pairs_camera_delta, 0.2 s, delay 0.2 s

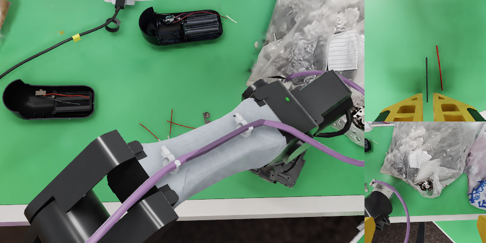R 279 -72 602, 1 -15 99, 100 -1 -1, 93. L 121 59 863, 5 24 97, 88 44 -16, 5. Camera 856, -1 -33 -94

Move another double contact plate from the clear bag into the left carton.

R: position x=+0 y=+0 z=+0 | L: position x=-14 y=-14 z=-27 rotation rx=-0.7 ry=-2.3 rz=-3.9 grip=+20
